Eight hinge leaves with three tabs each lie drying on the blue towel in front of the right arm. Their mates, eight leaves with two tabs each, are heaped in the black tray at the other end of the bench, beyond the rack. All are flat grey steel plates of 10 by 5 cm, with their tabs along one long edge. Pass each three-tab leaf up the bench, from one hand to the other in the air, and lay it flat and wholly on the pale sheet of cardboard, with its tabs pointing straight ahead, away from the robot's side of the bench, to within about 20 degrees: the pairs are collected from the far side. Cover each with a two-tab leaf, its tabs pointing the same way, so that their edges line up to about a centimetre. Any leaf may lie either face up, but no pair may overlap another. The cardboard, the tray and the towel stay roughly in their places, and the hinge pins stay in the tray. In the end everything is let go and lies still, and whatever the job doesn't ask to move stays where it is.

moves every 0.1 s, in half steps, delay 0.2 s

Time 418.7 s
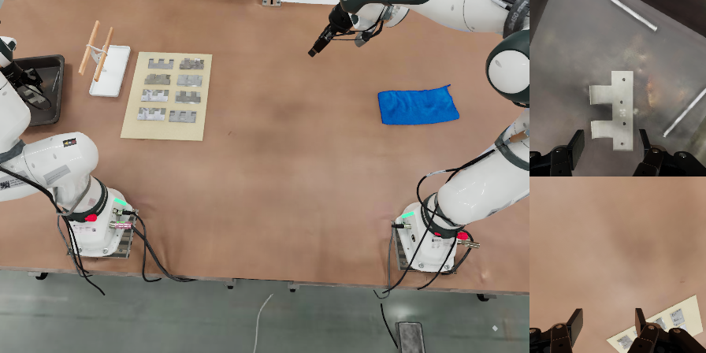C568 R545711444455589501455478413062e621603344 L288765433500600499579501561063e347617372

L500514502
L498514502
L498512502
L498512502
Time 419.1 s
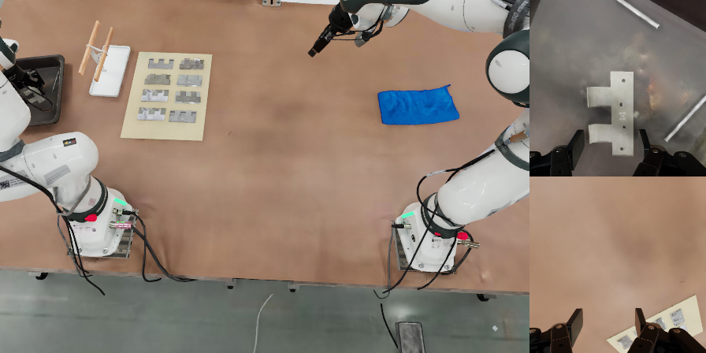C568 R545711444455589501455478413062e621603344 L288767433500600499579501561063e347619373

L500506504
L500502504
hold
hold
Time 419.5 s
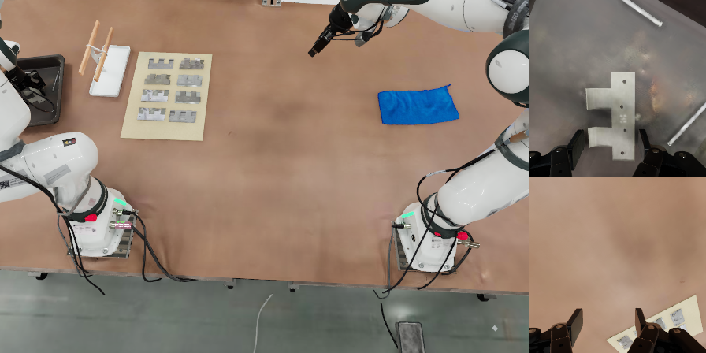C568 R545711444455589501455478413062e621603344 L288768433500600499579501561063e346619374

hold
L500500502500500500469
L500500500500500500469
L500500500500500500470
L500506492498500500481
L500506492498500500481
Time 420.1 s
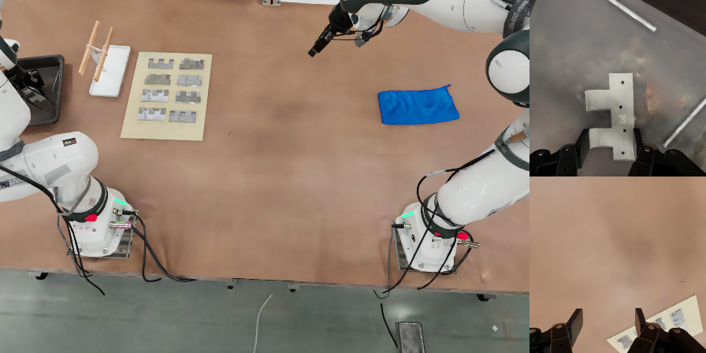C568 R545711444455589501455478413062e621603344 L288768434500600500579500561051e346619374

L500506492498500500481
L500506492
L500506492
L500506492
L500506492
L500494492
L500482492
L502464492
L502446492
L508424492
L514402495
L524388497
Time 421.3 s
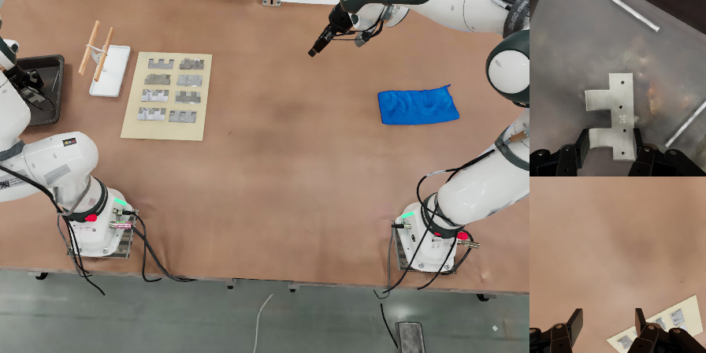C568 R545711444455589501455478413062e621603344 L287767434500600500579500561051e347618373

L530386495
L530410489
L525436483
L521458479
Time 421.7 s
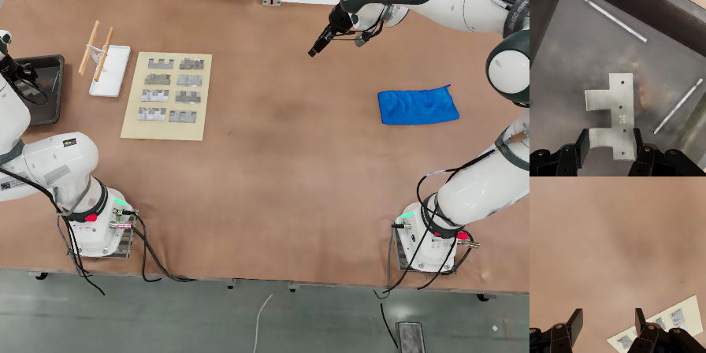C568 R545711444455589501455478413062e621603344 L288755436501600501580499560051e349614368

L517470477
L515472479
L515470483
L513468485
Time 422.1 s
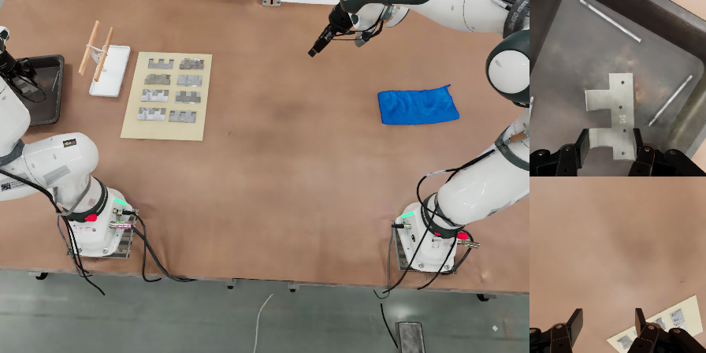C568 R545711444455589501455478413062e621603344 L289754435501600501580499561051e350613367

L513468485
L513468485
L513468485
L513468485
L513468485
L513468487
L512472491
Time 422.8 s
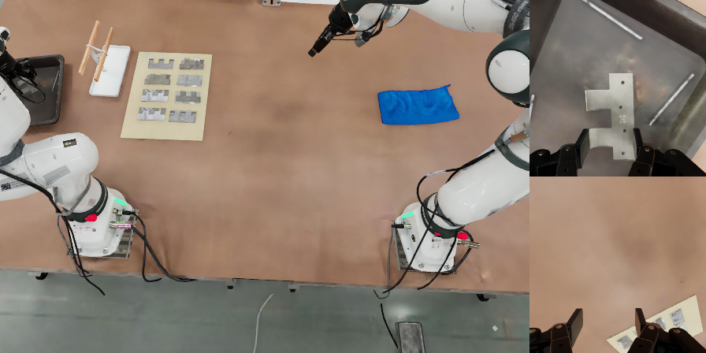C568 R545711444455589501455478413062e621603344 L289754434500600500580500561051e351612366

L506480494
L502492496
hold
L496506502
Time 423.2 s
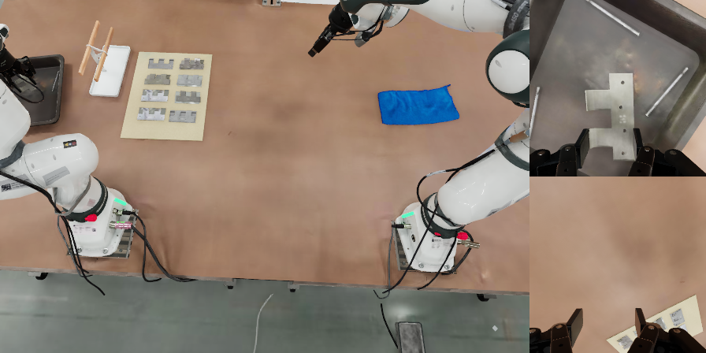C568 R545711444455589501455478413062e621603344 L291749433500600500579500561051e352610363

L496508504
L494506506
L494506506
L494506506
L494506506
L494506506
L494506506
L515488513500514500490
L535470522500526500490
L559446531500540500490
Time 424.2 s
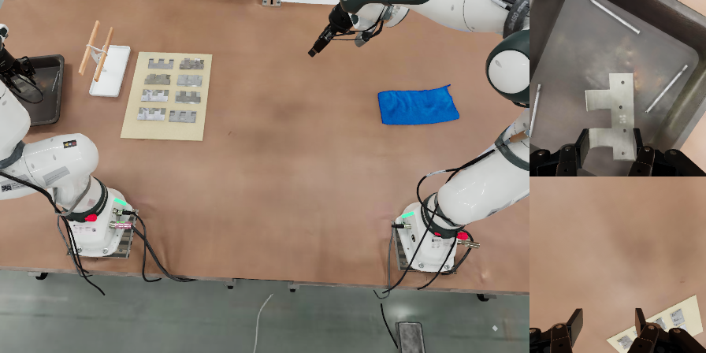C568 R545711444455589501455478413062e621603344 L292749433499600499581501559052e354609362

L578428537500550498490
L586416536502554498490
L587414530502556498490
L587418526502556498490
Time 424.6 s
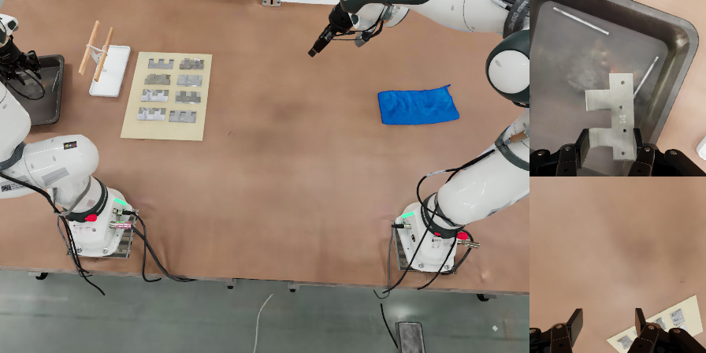C568 R545711444455589501455478413062e621603344 L301742438499600498591502542052e357607359

L589426524502556498490
L587436524502554498490
L585444524500552498490
L567458519500542498490
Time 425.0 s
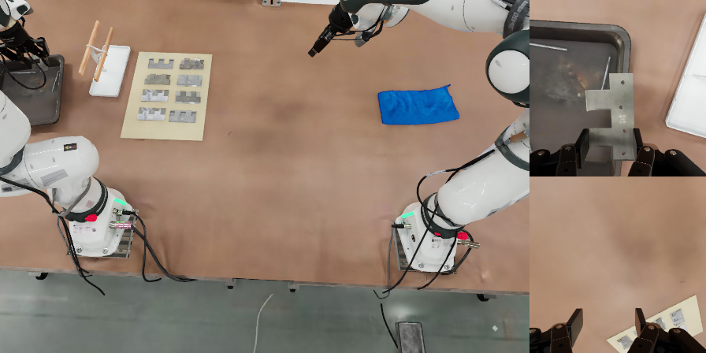C568 R545711444455589501455478413062e621603344 L315729444499600499599501514052e362602352

L567462521500542498490
L567464525502544498490
L559468523502538498490
L567468527500540498490
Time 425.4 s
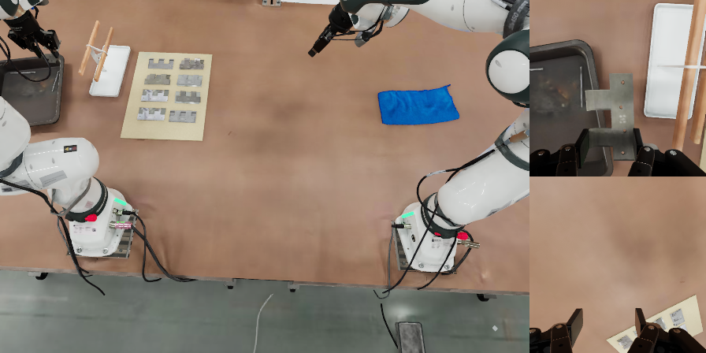C568 R545711444455589501455478413062e621603344 L325724447499600499600501496052e364601349

L571468531500544498490
L563472529500538500490
L568472535500540500490
L574474539500542498490
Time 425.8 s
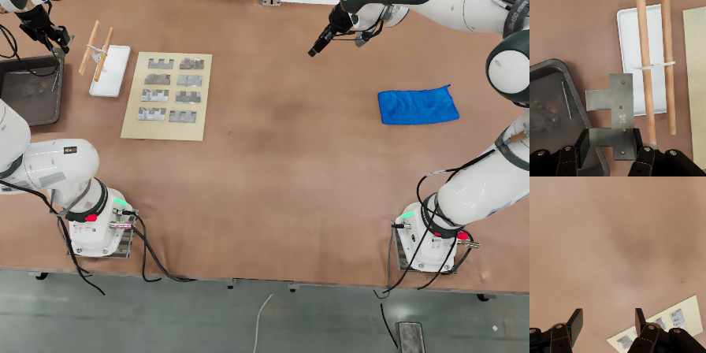C568 R545711444455589501455478413062e621603344 L335720450499600499597500478052e366600348

L564478535500538498490
L570482539500540498490
L574486541500544498490
L564490539500538498490
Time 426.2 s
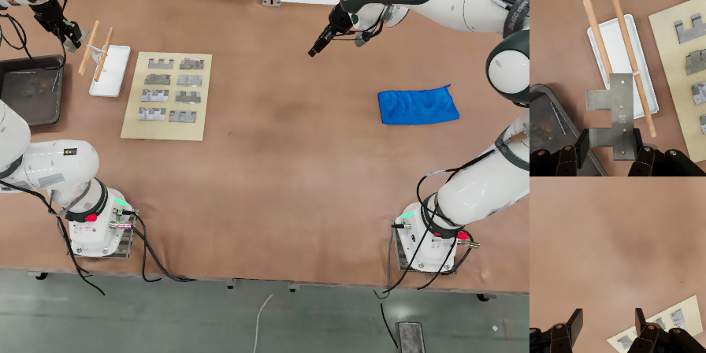C568 R545711444455589501455478413062e621603344 L346718454499600499592501461052e368600348

L570496543500540498490
L574500547500544498490
L566506543500538498490
L570514549498540498490
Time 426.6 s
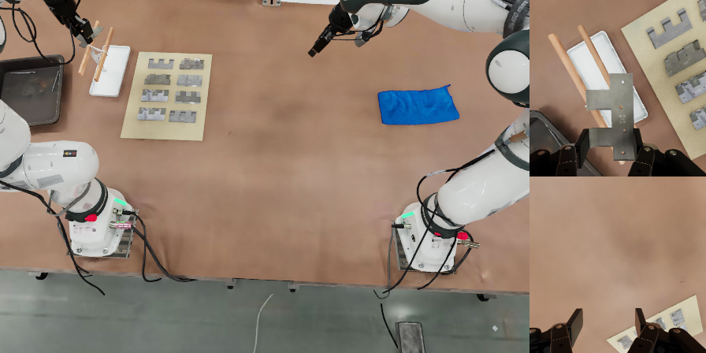C568 R545711444455589501455478413062e621603344 L358715458499600500582501442052e370600348

L574522553498544498490
L564522551498538498490
L571532555498540498490
L573538557498544498490
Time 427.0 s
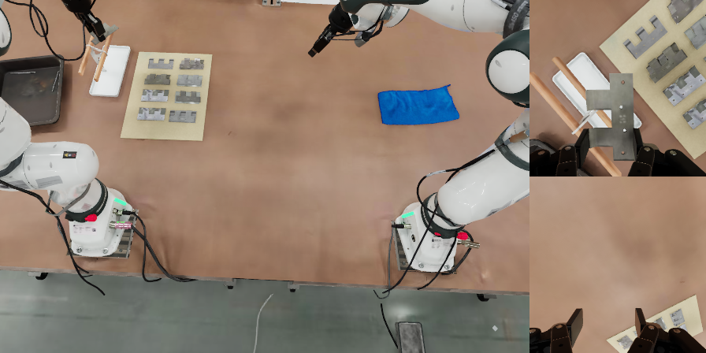C568 R545711444455589501455478413062e621603344 L367716461499600500571501430052e372601350

L564536553498538498490
L567548555500540498490
L567556557500544498490
L556554554502538498490
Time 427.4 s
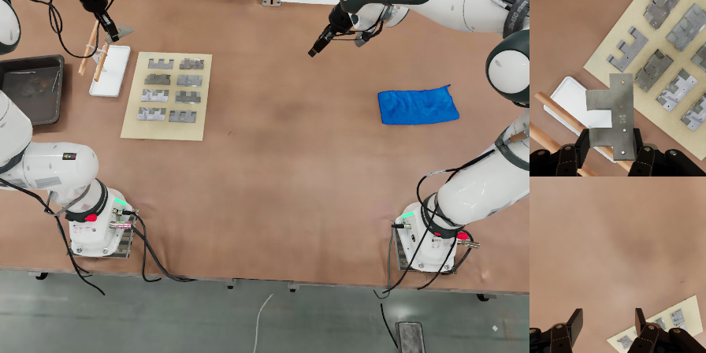C568 R545711444455589501455478413062e621603344 L377720464499600499558500418052e373603356

L554568554502540496490
L554578552502542496490
L544572548502538496490
L544580546500540496490
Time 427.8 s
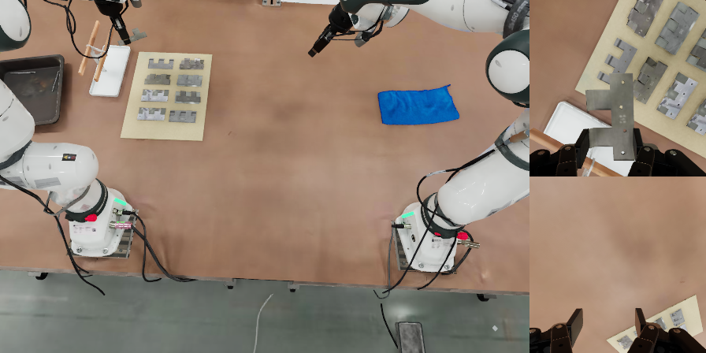C568 R545711444455589501455478413062e621603344 L385727468499600499541500409052e375606362

L544586546502542496490
L538578542502538496490
L538586540502540496490
L538592540502542496490
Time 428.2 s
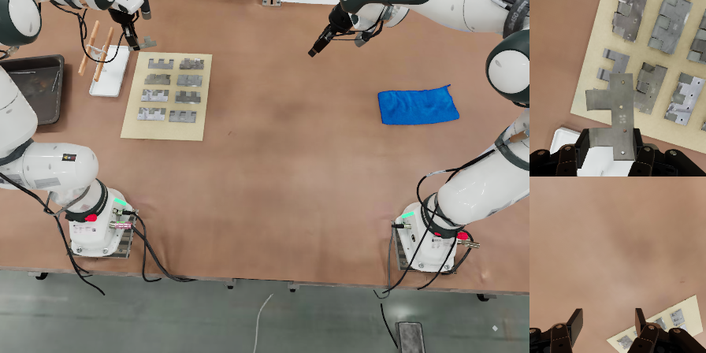C568 R545711444455589501455478413062e621603344 L390739470498600499521499402052e376610369

L534578539502536496490
L532582537502534496490
L528580537502534496490
L523568533502528494490
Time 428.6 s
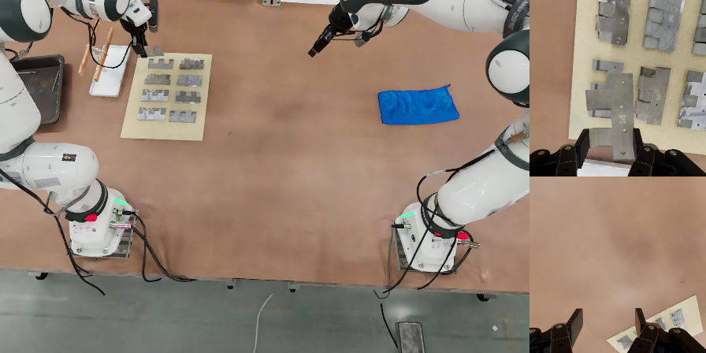C568 R545711444455589501455478413062e621603344 L393748472498600499506499400052e376614375

L519564531502518494490
L515558529502510494490
L513554527502506496490
L513544525502506496490
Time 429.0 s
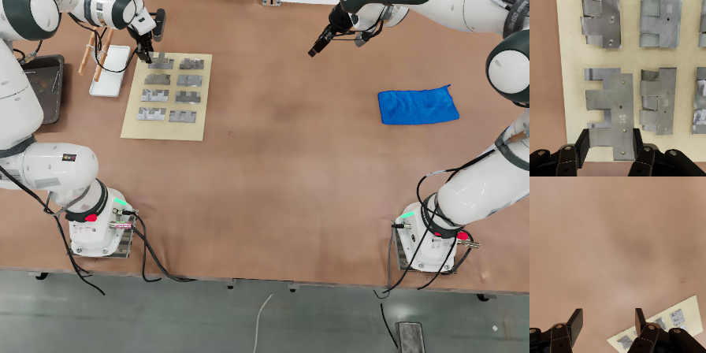C568 R545711444455589501455478413062e621603344 L395757473498600499496499400051e376619380

L511540526502504496490
L511536526502504494490
L511536524502504494490
L511534524502504496490
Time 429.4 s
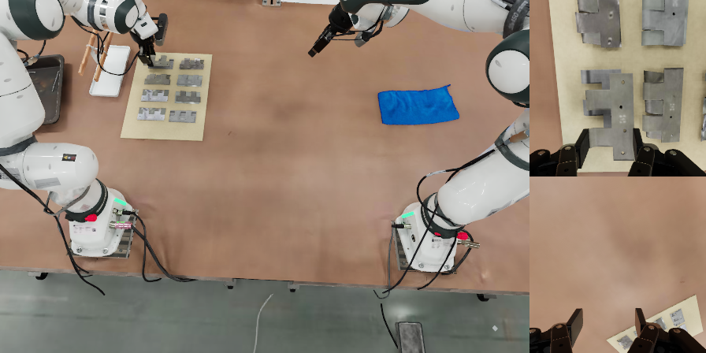C568 R545711444455589501455478413062e621603344 L395760473498600499496499400051e376621382

L509534524502504496490
L509536524502504496490
L509534524502502496490
L509532524504502496490
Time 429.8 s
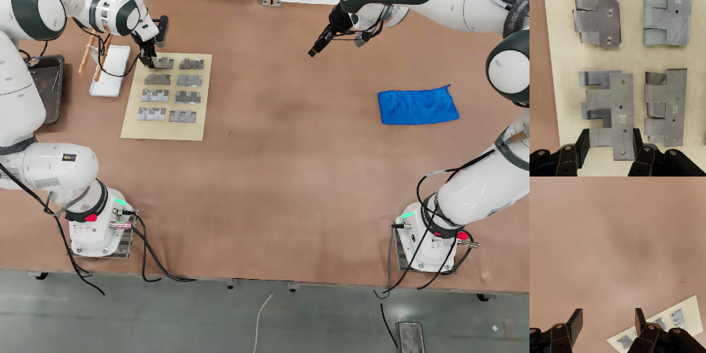C568 R545711444455589501455478413062e621603344 L396762473498600498495498400051e376622383

L509528524504502496490
L509524522
L507520522
L507518520
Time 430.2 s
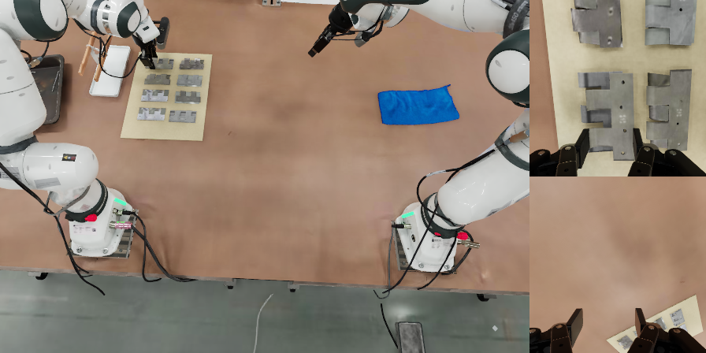C568 R545711444455589501455478413062e621603344 L396764473498600499495499400051e376623384

L507518520
L507518520
L507518520
L507518520
L507518518
L505514514
L502510510
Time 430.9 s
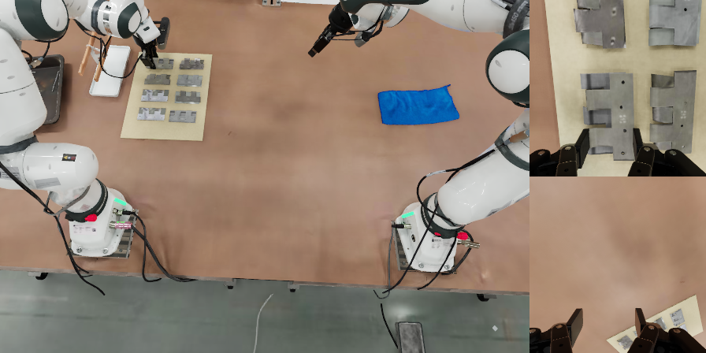C568 R545711444455589501455478413062e621603344 L396765475499600500495500400051e376624385

L502502506
hold
hold
hold
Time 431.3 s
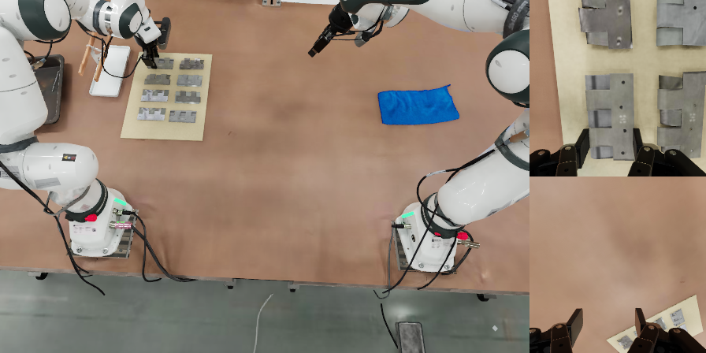C568 R545711444455589501455478413062e621603344 L397766476499600500494500400051e376625386

hold
L500502492
L499502486
L499502484
L499502484
L499502484
L499502484
L499502484
L499502484
L499502484
L499502484
L499502484
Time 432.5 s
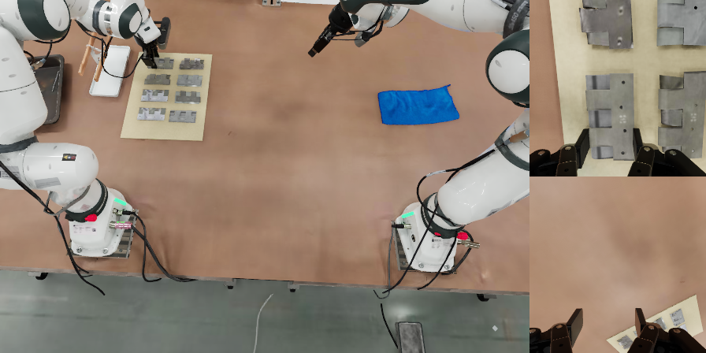C568 R545711444455589501455478413062e621603344 L397766476500600500494500400051e376625386

L499502484
L499502484
L499502484
L499502484
L499502484
L499502484498498500525
L499502484498498500525
L499502484498498500525
L499500488498498500517
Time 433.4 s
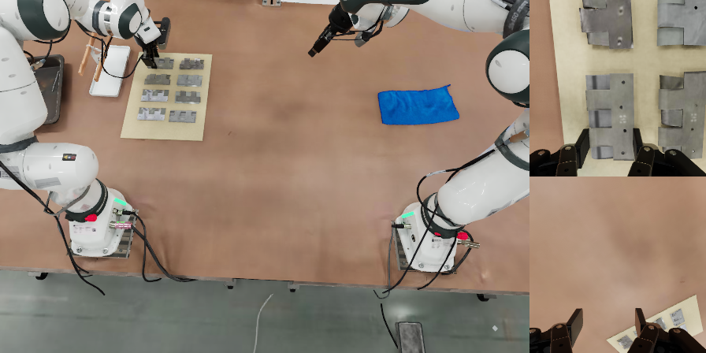C568 R545711444454589501455478413062e621603344 L397767475500600500494500400066e376625386

L500494494
L500492500
L500490500
L500490500
